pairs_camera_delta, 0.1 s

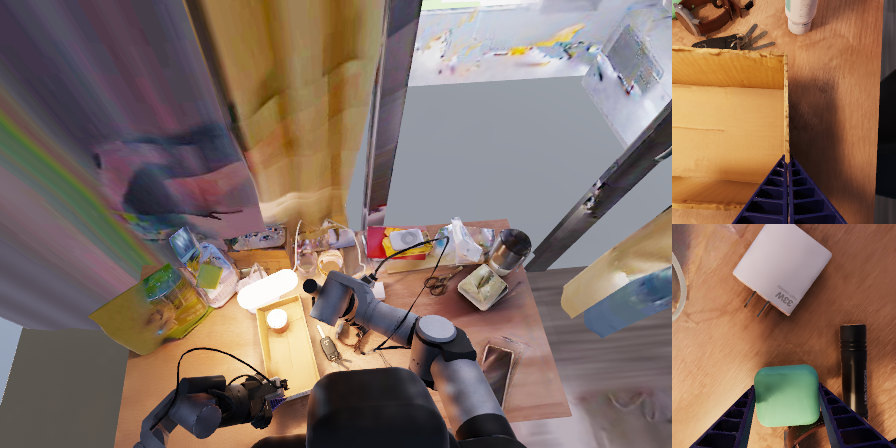R 49 265 1246, 24 27 93, 70 61 -36, 54. L -137 452 1092, 63 20 75, 30 83 -47, 3. Camera 1235, -2 -49 -87

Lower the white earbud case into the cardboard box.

R: position x=-1 y=-3 z=-8 grip=-41 | L: position x=+0 y=+0 z=+0 grip=-3
